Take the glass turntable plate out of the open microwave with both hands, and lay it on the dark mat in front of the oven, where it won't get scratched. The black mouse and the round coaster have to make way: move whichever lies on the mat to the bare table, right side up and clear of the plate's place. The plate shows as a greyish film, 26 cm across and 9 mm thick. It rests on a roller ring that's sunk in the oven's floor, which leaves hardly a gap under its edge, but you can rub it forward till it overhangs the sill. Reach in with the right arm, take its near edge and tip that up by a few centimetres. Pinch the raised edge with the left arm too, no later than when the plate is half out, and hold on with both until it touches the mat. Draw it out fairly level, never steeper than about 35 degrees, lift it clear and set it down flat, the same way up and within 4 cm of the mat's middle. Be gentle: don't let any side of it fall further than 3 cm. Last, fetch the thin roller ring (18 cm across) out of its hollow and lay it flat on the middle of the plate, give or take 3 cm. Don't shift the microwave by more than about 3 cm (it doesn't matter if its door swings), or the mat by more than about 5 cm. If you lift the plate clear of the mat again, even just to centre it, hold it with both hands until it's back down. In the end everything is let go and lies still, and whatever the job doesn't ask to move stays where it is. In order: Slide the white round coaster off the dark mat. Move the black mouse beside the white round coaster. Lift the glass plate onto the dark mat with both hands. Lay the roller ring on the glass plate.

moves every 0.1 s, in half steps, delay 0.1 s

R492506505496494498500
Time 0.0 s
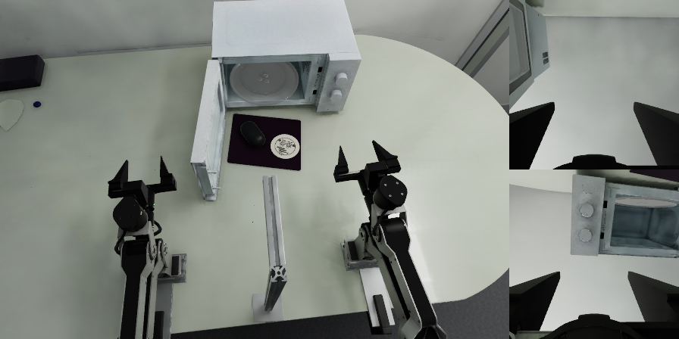C561 R566679367487504599401508487088 L423679356487502599401501487088

R481512512493488493500
R464528525481478486500
R449542536471470482500
R438554545464466477500
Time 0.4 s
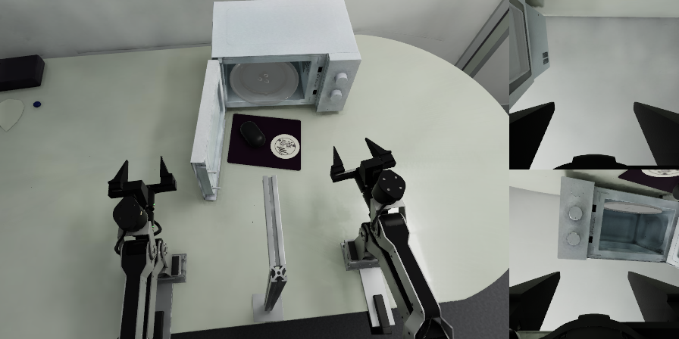C561 R561681369477509597404513475088 L423679356487502599401501487088

R432564548460460475500
R421570554458454472500
R417574557456452470500
R413576559454450470500
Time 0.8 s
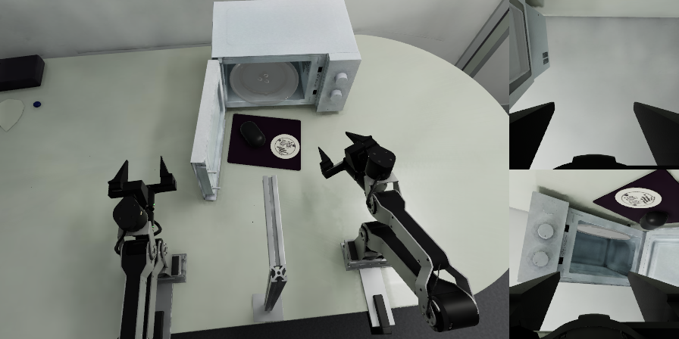C561 R551688376460531586414520453088 L423679356487502599401501487088

R409578560452448470500
R407578558452448470500
R409576558452448470500
R411572557456450472500
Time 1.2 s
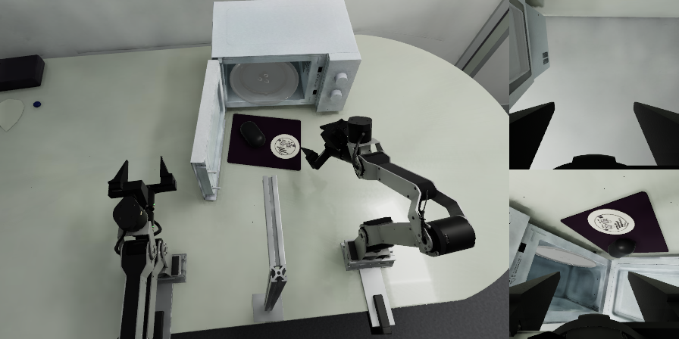C561 R538699386447558562435519426088 L423679356487502599401501487088

R415566555458454472500
R422560548464458477500
R426554544468462479500
R445542533475472486500
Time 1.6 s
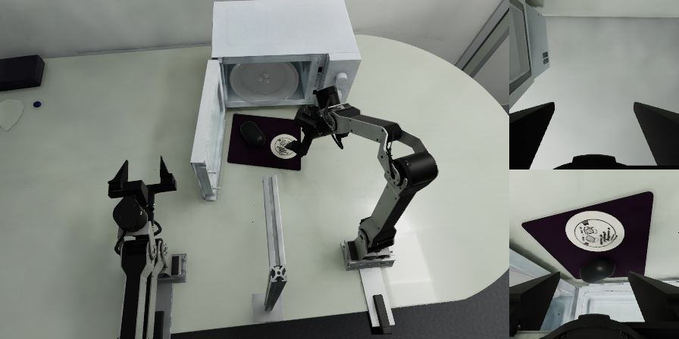C561 R524709395446579528463508407088 L423679356487502599401501487088

R458532525483480491500
R477520510490490495500
R485508507
R494502499
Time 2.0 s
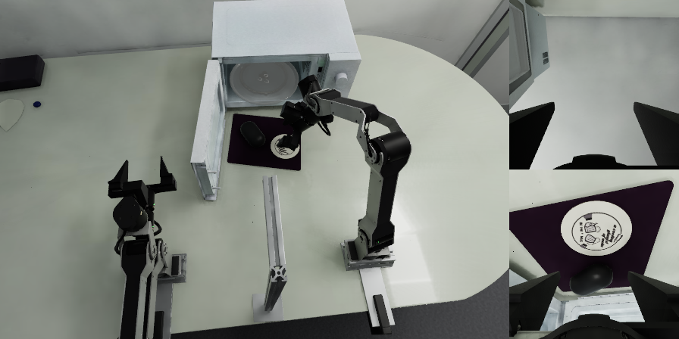C561 R518714399449585514473500404088 L423679356487502599401501487088

R494498499
R496498500
R496498500
R496498500
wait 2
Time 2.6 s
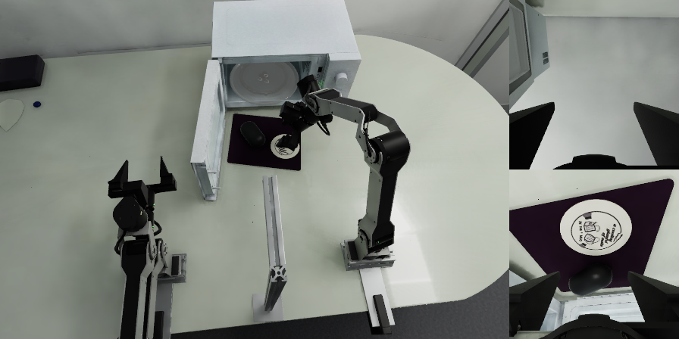C561 R518714399449585514474500404088 L423679356487502599401501487088

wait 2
R488510503
R477518506
R463538509
R455552512
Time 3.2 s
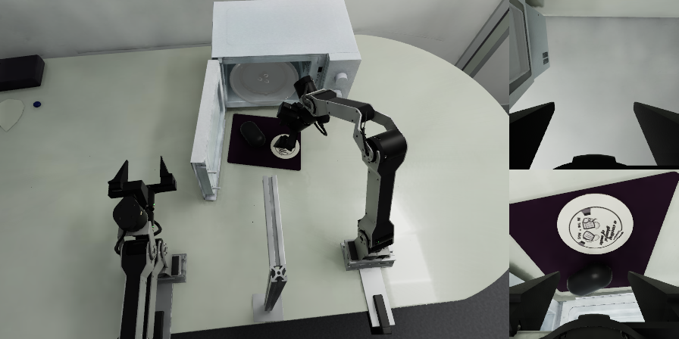C561 R515716399448584514474500403088 L423679356487502599401501487088

R469556505
R486554501
R506544499
R516536497
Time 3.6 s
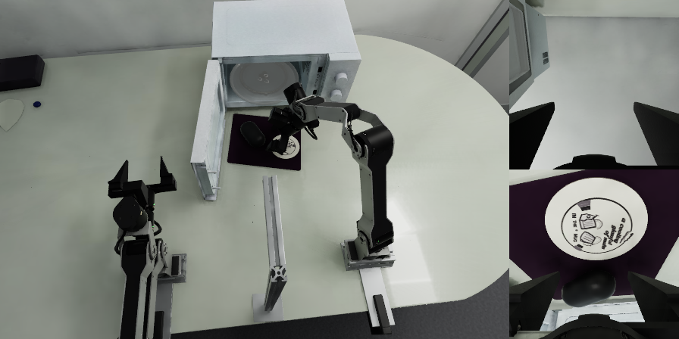C561 R509724401447584514475500403088 L423679356487502599401501487088

R523528494
R526522496
R535516495
R547516492
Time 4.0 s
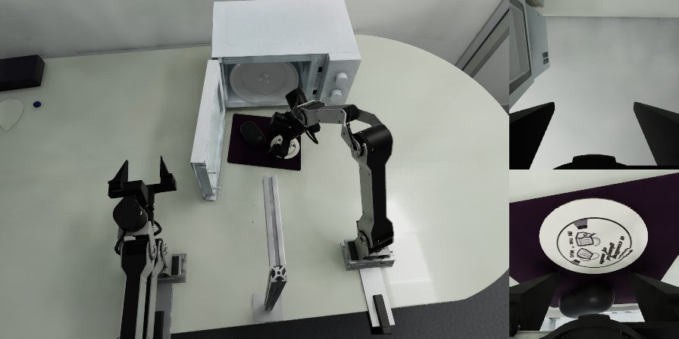C561 R511728400446583513476500403088 L423679356487502599401501487088

R567518486498504496500
R582518481497504494500
R599518474495504494500
R609520471495506494500
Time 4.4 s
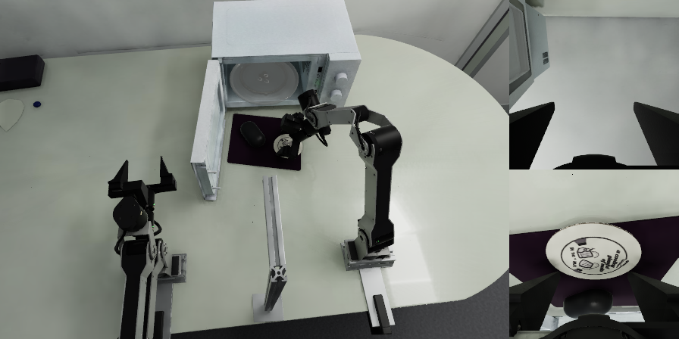C561 R521727398445582515478503402088 L423679356487502599401501487088

R613520469493508493500
R615520468493508491500
R611522467493508491500
R607522467493508491500
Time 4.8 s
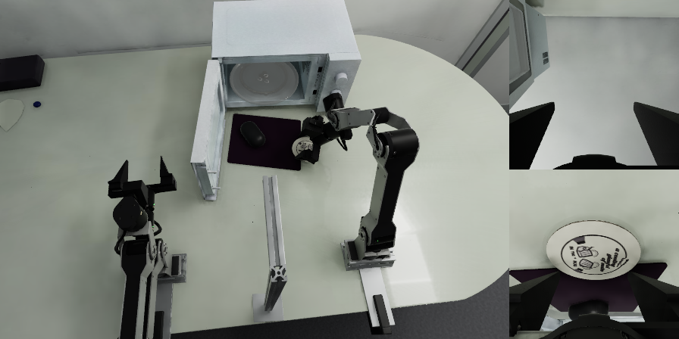C561 R536727395445582515478503402088 L423679356487502599401501487088

R578516475491508491500
R552506482490510495500
R513486493496504496500
R488468501
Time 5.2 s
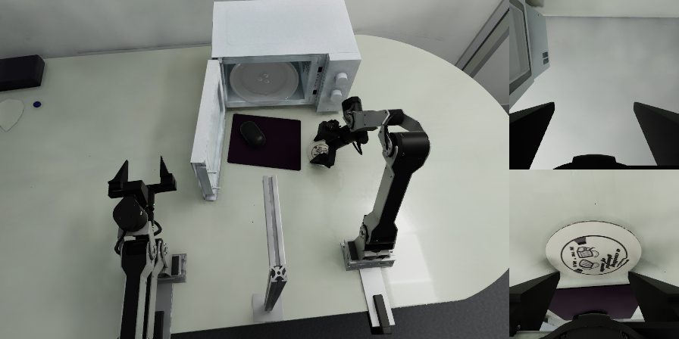C561 R547728391447584513476500403088 L423679356487502599401501487088

R459454511500510496500
R438446521502518496500
R414454519502530496500
R402464522504540494500
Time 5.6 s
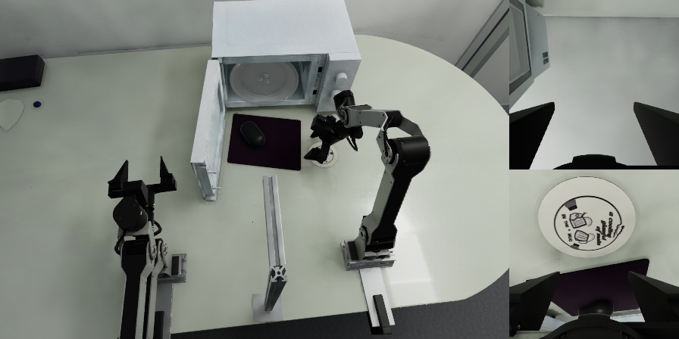C561 R540722393451585517463497407088 L423679356487502599401501487088

R390472517504546494500
R385476512503548494500
R385478510503546494500
R387480510502544496500
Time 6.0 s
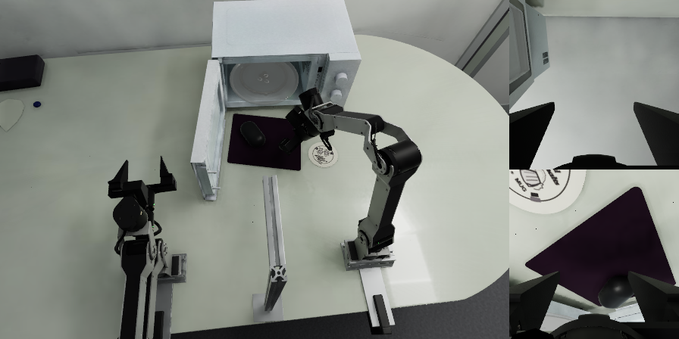C561 R522717397464587533430498428088 L423679356487502599401501487088

R411488504500530496500
R436494501498518496500
R468500499498510498500
R488502501
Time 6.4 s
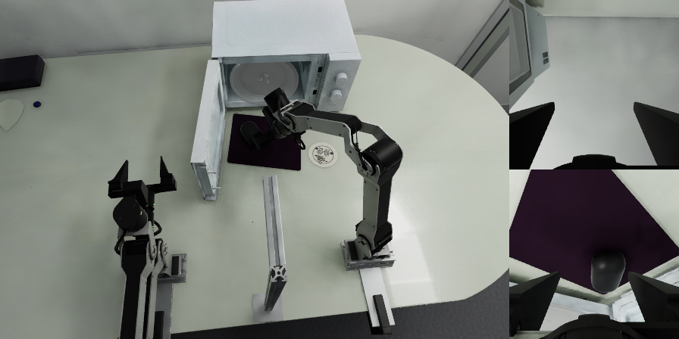C561 R507714399473588539417499444088 L423679356487502599401501487088

hold
R504502502
R504500502
R504500502
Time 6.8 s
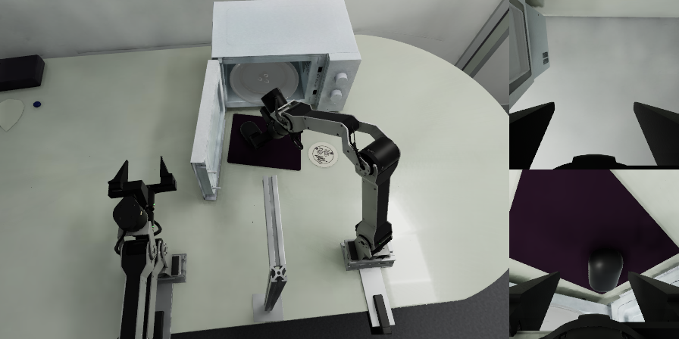C561 R507714399473588539417499445088 L423679356487502599401501487088

R504500502
hold
hold
R491504507
R481506512
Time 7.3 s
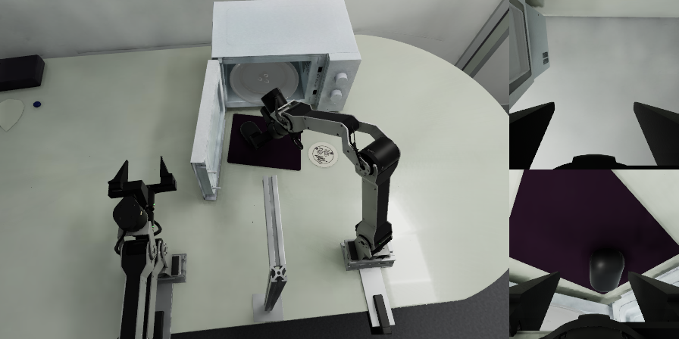C561 R507714399474588540416500445088 L423679356487502599401501487088

R460514525
R445522531
R445536533
R451548530
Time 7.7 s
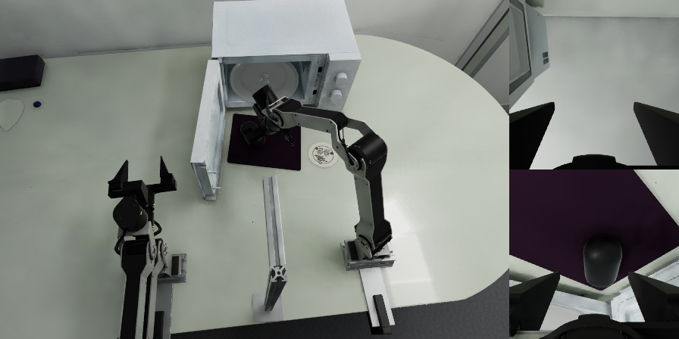C561 R500716404474588540416500446088 L423679356487502599401501487088

R468554521
R481554516
R491538509
R496524506
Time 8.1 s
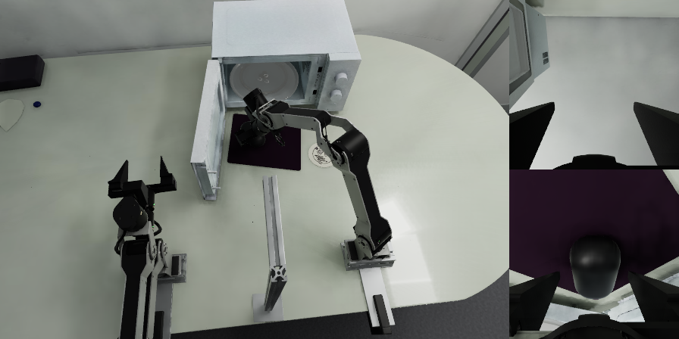C561 R495725408474588539416500445088 L423679356487502599401501487088

R498510504502500500461
R498502504502500500461
R498500502502498500474
R498498500500498500491
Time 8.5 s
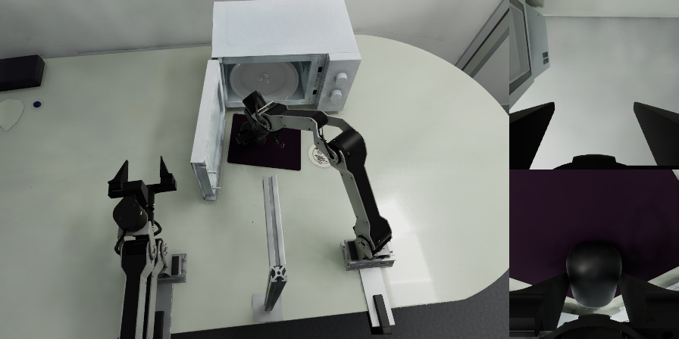C561 R494727408474588539416500446059 L423679356487502599401501487088

R498498500500500500491
R498498500500500500490
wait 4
R506488501
R514478501
R536458503
R554444505502502502490
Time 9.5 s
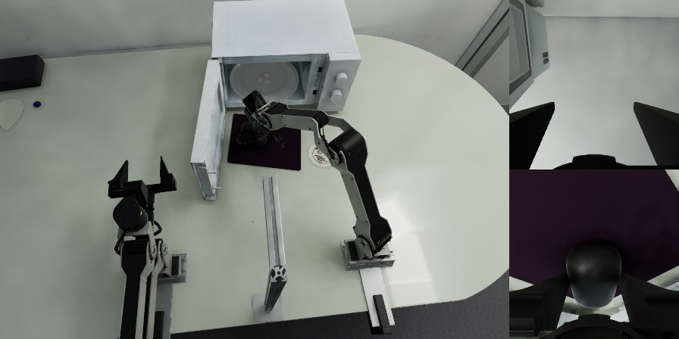C561 R495725408475589539417501445059 L423679356487502599401501487088

R588448507502510504490
R608460507502514504490
R630478505500518502490
R640488508502518502490
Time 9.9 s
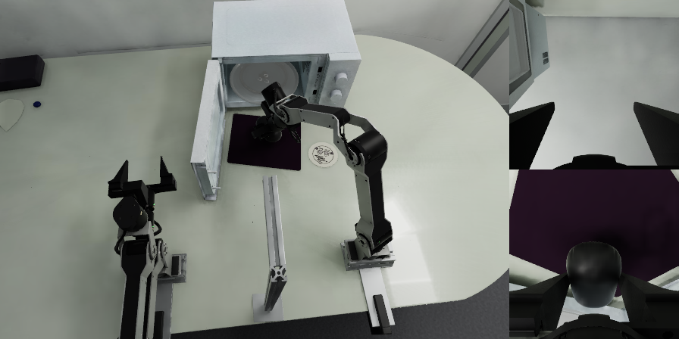C561 R511718408477589540414501449059 L423679356487502599401501487088

R646492508502520502490
R648494507502522502490
R648494507502522502490
R646494504502522502490
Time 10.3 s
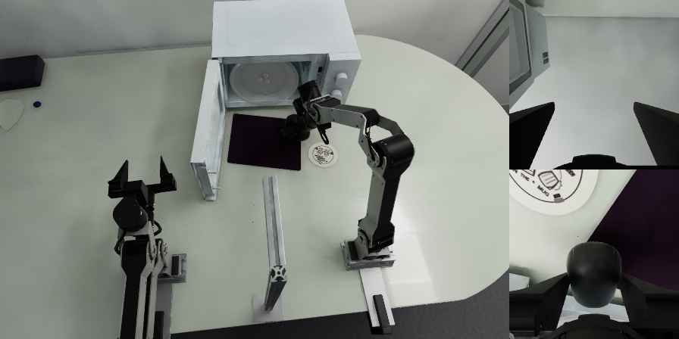C561 R536718409481589543409501458059 L423679356487502599401501487088

R646496506502522502490
R644498506502522502490
R632510505502518502490
R618522502500516502490
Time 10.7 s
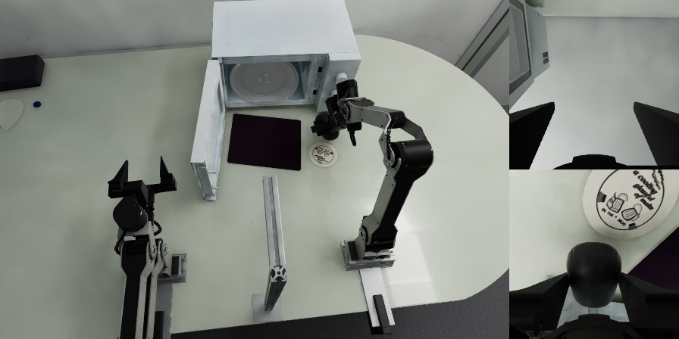C561 R560718410486588545405501468059 L423679356487502599401501487088

R586538499500512502490
R562548499500506502490
R535544495
R518534496
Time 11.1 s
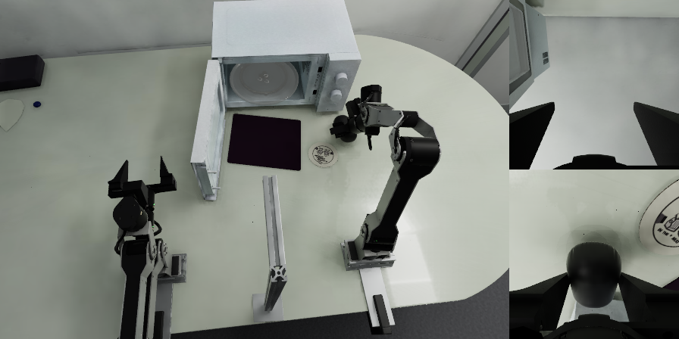C561 R575724410488588546404501473059 L423679356487502599401501487088

R508518497498502502523
R502508500500500502523
R502504500500500502516
hold
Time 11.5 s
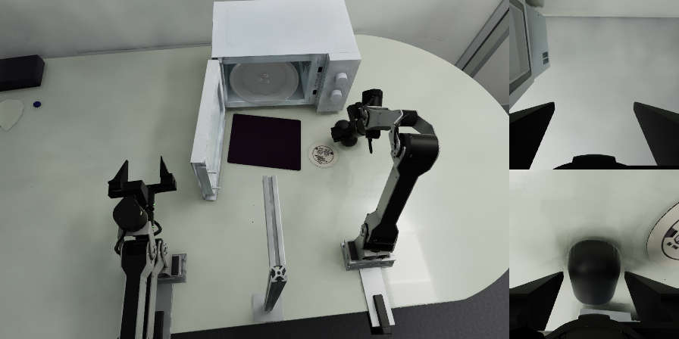C561 R576727410488588545404501474080 L423679356487502599401501487088

hold
hold
hold
hold
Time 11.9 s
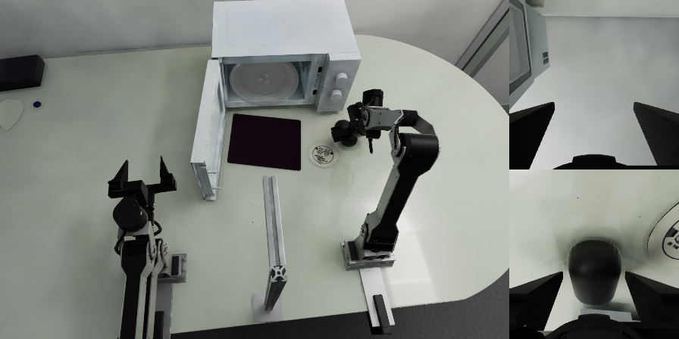C561 R576727410488588545403500474080 L423679356487502599401501487088

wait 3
R500484500 L502498500
R500468500 L502494500
R492440503502506502500 L510480501496504502500
R483416507503510506500 L514466499492508503500
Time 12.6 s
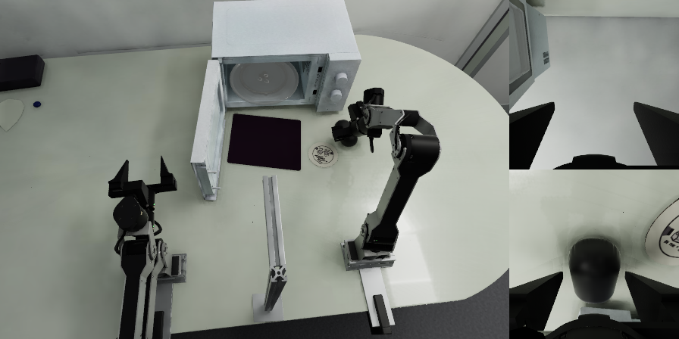C561 R576725409488589544403499474080 L424679356488502599401501488088

R455420514501524514500 L528440500487512507491
R430434518500534522500 L538426503483516511491
R406460520500540528500 L558412507481522514488
R396478517497546532500 L569410512478524518493
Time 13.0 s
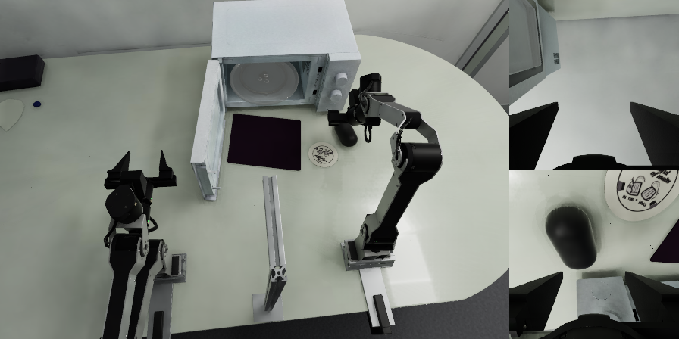C561 R568712412485587547401485496080 L428668355494510599400494494078

R390492519495546534494 L591418518478526524490
R388498523497544534495 L606428523478528528493
R390504523495544534495 L628454531477532534489
R390508519495544536500 L639468536479530540493
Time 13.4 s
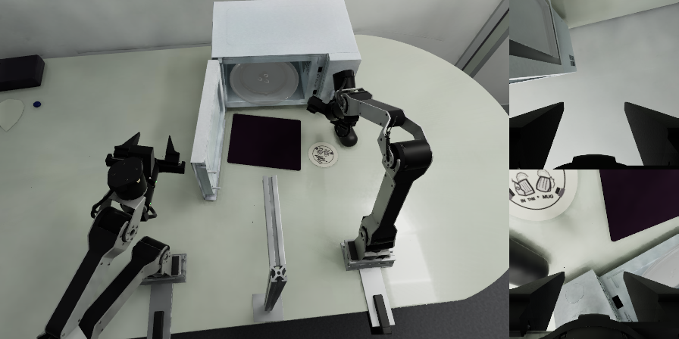C561 R550710416481584550414461533076 L440653358500522598402479505066

R390510521495544536500 L643500540482526543490
R390512519495544536500 L641524540484524545493
R392512521495544534500 L631546541488518545490
R394512521493542532500 L623558541492514545493
